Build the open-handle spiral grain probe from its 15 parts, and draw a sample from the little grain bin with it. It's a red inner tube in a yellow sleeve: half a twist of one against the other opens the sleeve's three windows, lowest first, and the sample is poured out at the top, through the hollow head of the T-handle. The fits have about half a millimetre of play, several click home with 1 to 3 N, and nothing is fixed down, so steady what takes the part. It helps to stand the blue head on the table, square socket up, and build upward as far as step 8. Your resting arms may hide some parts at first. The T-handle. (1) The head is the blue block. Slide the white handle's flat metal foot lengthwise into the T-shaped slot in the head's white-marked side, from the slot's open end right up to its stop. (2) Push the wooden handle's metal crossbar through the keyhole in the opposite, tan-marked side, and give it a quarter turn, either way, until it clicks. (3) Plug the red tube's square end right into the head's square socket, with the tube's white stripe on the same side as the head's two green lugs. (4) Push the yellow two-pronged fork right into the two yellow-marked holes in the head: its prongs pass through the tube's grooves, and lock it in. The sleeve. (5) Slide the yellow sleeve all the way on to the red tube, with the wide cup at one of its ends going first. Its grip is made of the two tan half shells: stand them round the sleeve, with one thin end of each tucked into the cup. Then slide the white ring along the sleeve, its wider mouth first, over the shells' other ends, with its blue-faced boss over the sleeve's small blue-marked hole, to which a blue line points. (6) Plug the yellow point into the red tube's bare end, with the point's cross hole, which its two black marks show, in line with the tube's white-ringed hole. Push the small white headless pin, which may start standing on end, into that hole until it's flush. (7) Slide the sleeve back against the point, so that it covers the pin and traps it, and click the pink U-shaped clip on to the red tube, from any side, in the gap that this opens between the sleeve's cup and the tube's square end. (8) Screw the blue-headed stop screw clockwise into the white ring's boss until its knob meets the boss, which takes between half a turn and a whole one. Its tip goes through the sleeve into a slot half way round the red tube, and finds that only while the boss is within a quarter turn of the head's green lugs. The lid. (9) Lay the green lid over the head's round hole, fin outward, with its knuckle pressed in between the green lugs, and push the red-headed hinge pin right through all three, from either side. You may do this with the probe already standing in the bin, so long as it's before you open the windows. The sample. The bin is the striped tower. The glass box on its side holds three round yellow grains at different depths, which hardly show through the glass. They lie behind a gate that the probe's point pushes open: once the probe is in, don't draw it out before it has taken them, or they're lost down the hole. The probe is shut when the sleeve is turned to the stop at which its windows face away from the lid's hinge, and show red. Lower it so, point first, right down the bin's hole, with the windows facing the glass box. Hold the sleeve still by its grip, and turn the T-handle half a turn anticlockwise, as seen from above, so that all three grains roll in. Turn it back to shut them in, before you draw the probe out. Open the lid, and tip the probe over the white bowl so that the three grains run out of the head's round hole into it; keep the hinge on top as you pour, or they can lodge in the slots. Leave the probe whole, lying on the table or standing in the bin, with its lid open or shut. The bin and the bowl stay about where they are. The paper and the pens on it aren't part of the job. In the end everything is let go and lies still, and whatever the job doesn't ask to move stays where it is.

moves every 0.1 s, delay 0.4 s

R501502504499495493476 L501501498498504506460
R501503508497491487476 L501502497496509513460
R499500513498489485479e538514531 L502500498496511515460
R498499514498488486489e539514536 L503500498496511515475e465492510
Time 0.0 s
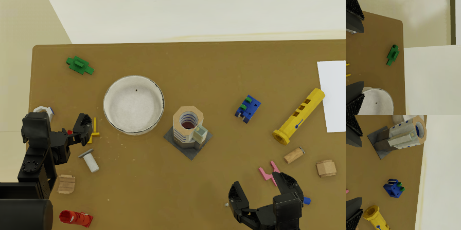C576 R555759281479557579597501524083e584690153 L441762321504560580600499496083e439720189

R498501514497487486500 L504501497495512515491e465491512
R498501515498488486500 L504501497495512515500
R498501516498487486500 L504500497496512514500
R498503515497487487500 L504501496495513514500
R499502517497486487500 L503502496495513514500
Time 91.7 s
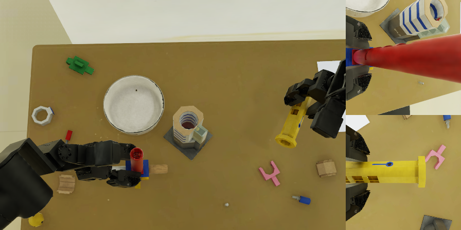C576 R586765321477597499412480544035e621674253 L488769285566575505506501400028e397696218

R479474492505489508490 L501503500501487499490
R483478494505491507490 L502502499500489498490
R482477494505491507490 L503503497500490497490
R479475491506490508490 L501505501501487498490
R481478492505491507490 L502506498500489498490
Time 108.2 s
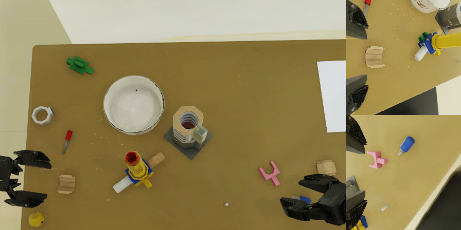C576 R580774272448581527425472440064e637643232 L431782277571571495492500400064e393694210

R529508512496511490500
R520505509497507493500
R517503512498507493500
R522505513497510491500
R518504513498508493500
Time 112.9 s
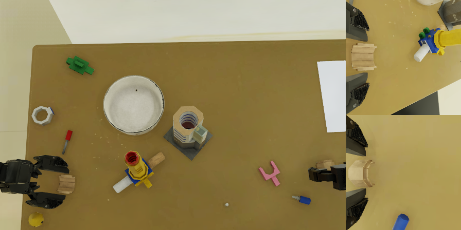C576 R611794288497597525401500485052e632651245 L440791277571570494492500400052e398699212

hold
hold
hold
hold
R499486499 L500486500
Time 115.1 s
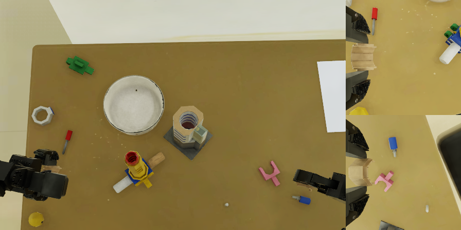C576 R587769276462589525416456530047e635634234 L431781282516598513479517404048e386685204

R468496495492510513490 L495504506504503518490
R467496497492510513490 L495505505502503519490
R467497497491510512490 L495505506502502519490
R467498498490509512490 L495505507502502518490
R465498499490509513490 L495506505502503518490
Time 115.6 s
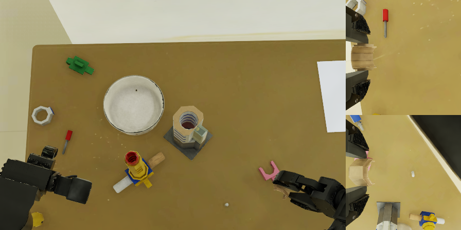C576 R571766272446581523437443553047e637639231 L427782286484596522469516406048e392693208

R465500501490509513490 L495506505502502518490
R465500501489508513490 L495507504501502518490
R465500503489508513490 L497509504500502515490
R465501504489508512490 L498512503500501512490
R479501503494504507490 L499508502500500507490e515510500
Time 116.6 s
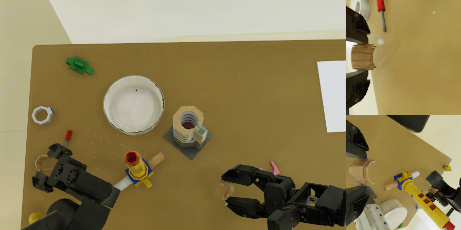C576 R537766272421559519483450585047e635672218 L422788290437572530458501409047e411709217

R477502503492503507490e484527492
R479503505492503507490e483526494
R472504508489504509490
R477502506492503507490
R479504507492503507490
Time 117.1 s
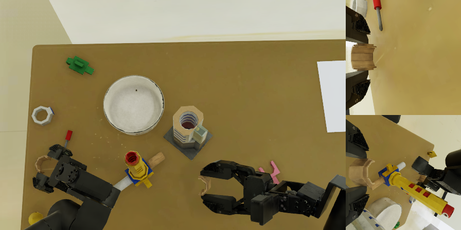C576 R523767274414548516497463593047e628687215 L422790290437572529458500409047e413710217

R472506509488503509490 Le503503495
R476503506491502507490 Le503503494
R480504508493502505490
R479505509492502506490
R477504507492501506490
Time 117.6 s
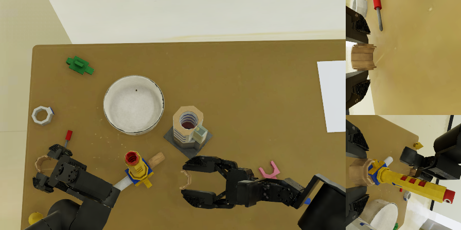C576 R511769278408538514507479598047e618699214 L421790290437572529458500409047e413710216

R489504505496501503490
R491504504497501502490
R490504502497500502490
R488503502498500502490
R492503503498500501490
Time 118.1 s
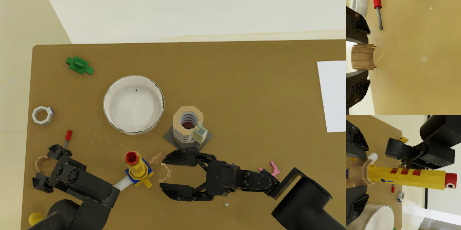C576 R499770281405529512511494599047e607709217 L421790290437572529459500409047e413711215

R493502502498500501490
R495502502
R495503500 Le503503495
R494503500 Le504503495
R493503501
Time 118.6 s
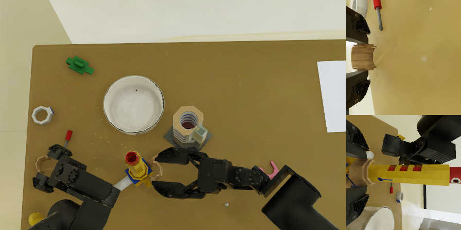C576 R495772283404527512512498599047e602712219 L422790290437572529459500409048e413711215

R496502501
hold
hold
hold
R496500501499501501490
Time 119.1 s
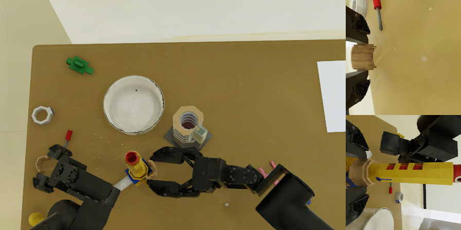C576 R492773284404526512512499599047e600713219 L422790290437572529458500409048e414711214

R491500501
R490499501500501500490
R495499501
R494498500
R493499500
R492499500
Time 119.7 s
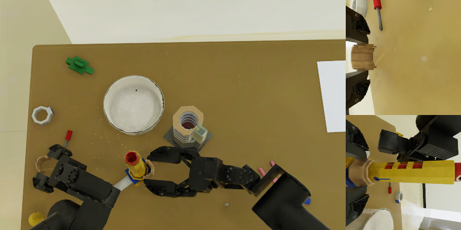C576 R489774284404526513513500599047e598714220 L422790290437572529458500409048e414711214

R495500501
R497500500
R497501500
R498501500
R499501500
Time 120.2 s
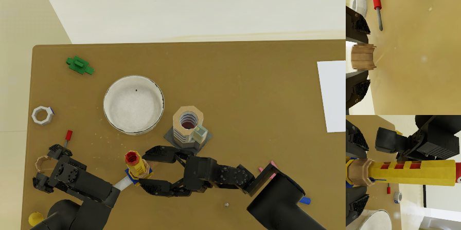C576 R486773284404526513513499599047e597715220 L422790290437572529458500409048e414711214

hold
hold
hold
hold
R499500500
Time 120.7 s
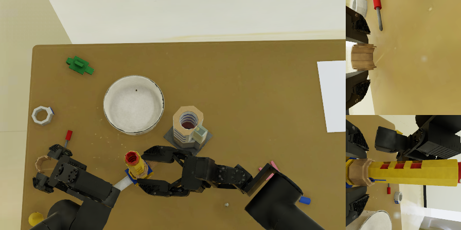C576 R486774284404526513513499599047e596715220 L422790290437572529458500409048e414711214

R499501500
R500503500
R500504500
R500505500
R500505500
R500503500
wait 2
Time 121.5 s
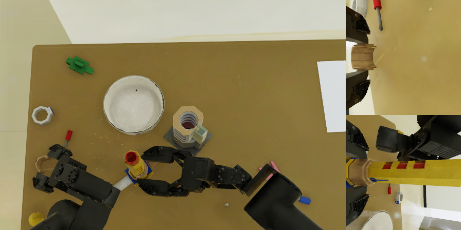C576 R485775284404526513513499599047e595715221 L422790290437572529458500409048e414711214

hold
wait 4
R500501500 L500500500500500501517
R500500500 L500500500500500501517
R500500500500500500514 L500500499500500500515
R500500500500500500513 L499500499500500500507
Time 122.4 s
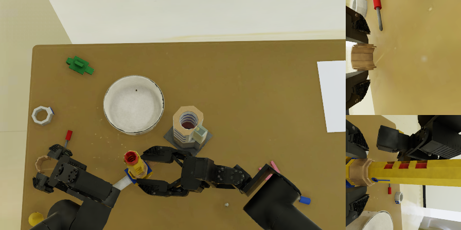C576 R485776285404526513513499599047e594716221 L422790290437572529458500409048e414711214

R500500500500500500511
R500498500500500501505
hold
hold
R499498501
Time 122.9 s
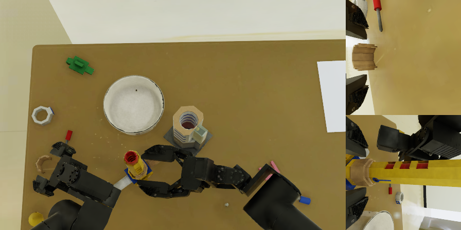C576 R485776285404526513513499599056e594716221 L422790290437571530458501409063e414712214

R499498501
hold
R500498501
R513495499 L500501500497500493500
R526493497500501499500 L501501500494500485500
R534491497 L499497502493500483500
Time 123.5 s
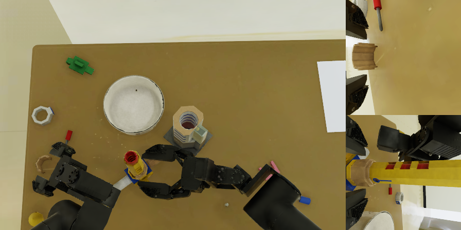C576 R485776284404526513513499599059e595715221 L422790290436571530458501409064e413711213

R531487497 L499497502494500484500
R520490498 L499497503497500490500
R516490498 L499497502497500493500
R516488497 L502499501497500492500
R517489499 L499498503498500492500
R512490499 L499498502498500494500
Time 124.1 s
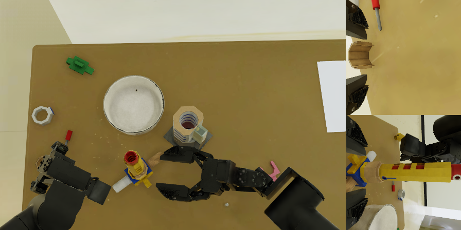C576 R498773283405527514514500599059e604711217 L422791290456587521458500409064e405706213

R510492498 L499498502498500495500
R506495499 L501498503499500497500
R505496499 L500498503499500496500
R505495499 L501499501498500494500
R507495499 L498498502498500494500
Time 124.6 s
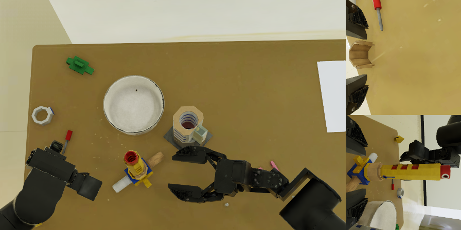C576 R505768282405527514514499599059e610707216 L422791289467593515458500409064e401702212

R506494499 L499498502498500494500
R506495500 L499498502497500494500
R504496500 L499499502498500496500
R502497500 L499498503497500491500
R501498499 L501499501494500485500
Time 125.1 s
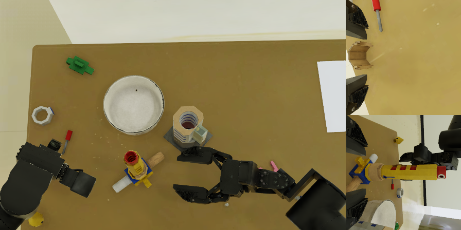C576 R508766281405527514514499599059e613705215 L423791289476596511458500409064e399700213

L496497504494499484500
L498497504494499483500
L497498503493499483500
L497498503493499483500
L499498504494499483500
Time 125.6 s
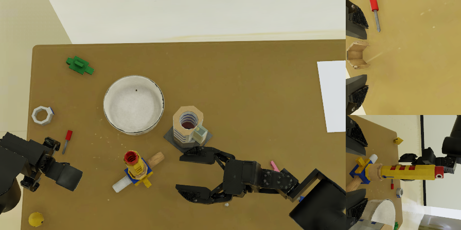C576 R509765281405526514514499599059e614704215 L424791289495600502458500409064e396697214

L500498504494500483500
L500498503493500484500
L500498503494499485500
L500498504496499488500
L500498503497500492500
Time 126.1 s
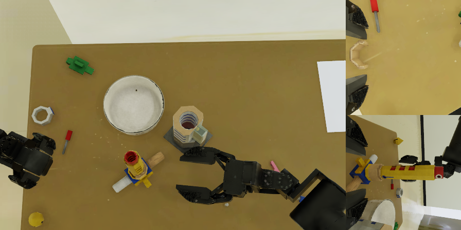C576 R509765281405526514514499599059e614703215 L424791288526596488458500409064e396695221

L501498503499500496500
L501499503
hold
hold
hold
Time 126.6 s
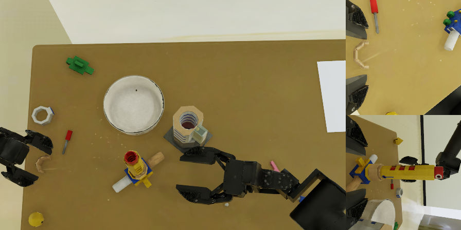C576 R509765281405526514514499599059e614703215 L424791289545587480459500409064e403696233

hold
hold
hold
hold
L500500500499500500460
L500500501498500500460
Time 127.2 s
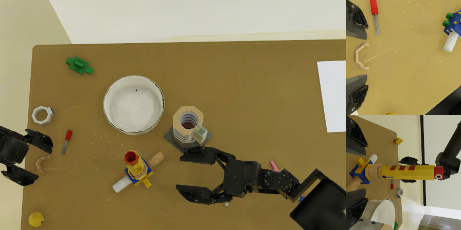C576 R509765281405526514514499599059e614703215 L424790289546586480459501409064e404696234

L500500501499500500460
L501499500500500500460
L500500499500500500460
L499500499500500500460
hold
hold
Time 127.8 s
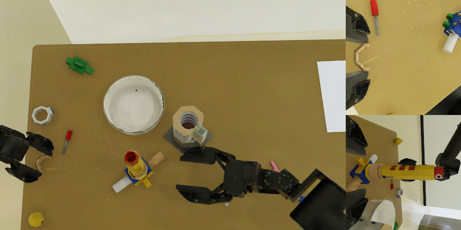C576 R509765281405526514514499599059e614703215 L424790290546586479459500409048e405696235

hold
L501486500
L502472500
L510468499500498500490
L519469498500496500490
L528477496500495500490
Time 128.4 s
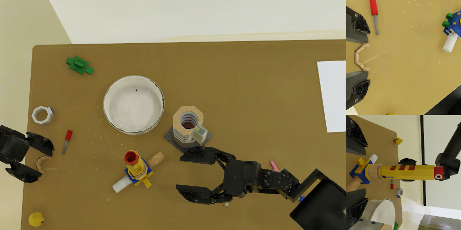C576 R509765281405526514514499599059e614703215 L425789289546586479459500409048e404696233

L531483496500494500490
L532487496500495500490
L532491497500495500490
L534494497500495500490
L535496497500495500490
